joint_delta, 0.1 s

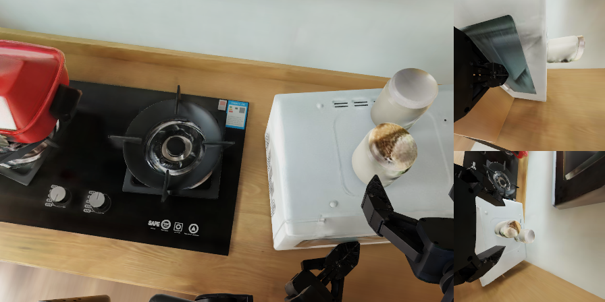R joints 7 -50 -25 -155 -124 60 -73, 371 -221 385, 79 14 -60, 16 -99 -1, 103. L joints -10 6 -77 -76 12 -10 38, 312 -235 102, 80 -57 -19, -58 -81 0, 0. Camera 158 -10 890, 36 8 -93, 23 -97 0

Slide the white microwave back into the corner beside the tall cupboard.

L515488503492488511544500
